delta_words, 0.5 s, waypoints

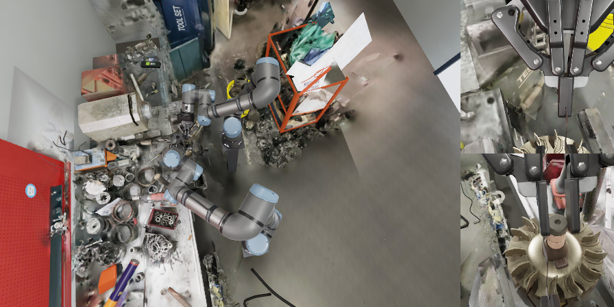R -272 1251 519, -10 62 -78, -99 -2 11, 3. L -285 1214 462, -3 83 56, 100 7 -5, 18. Camera 2312, 0 95 32, 100 0 0

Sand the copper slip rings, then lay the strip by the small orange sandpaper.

R right 1 down 3 away 24 ccw 3 tipleft 1 close 3 L right 0 tipaway 0 close 18
